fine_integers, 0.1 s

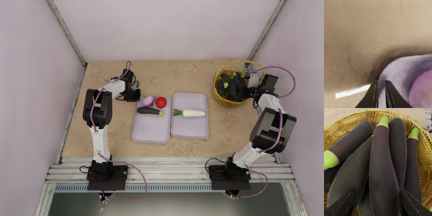R 431 -425 136, 73 13 -67, 16 -99 -1, 48. L 434 181 19, 17 -29 -94, -8 -96 28, 11. Camera -158 18 954, 49 1 -87, 0 -100 -1
43071,-42544,13579,-27941,-2187,-12475,4830,43372,18099,1897,28393,-729,2575,1101

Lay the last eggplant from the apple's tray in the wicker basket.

40886,-39222,17703,-28019,-3925,-12264,4900,42521,18653,501,28865,-737,2082,0
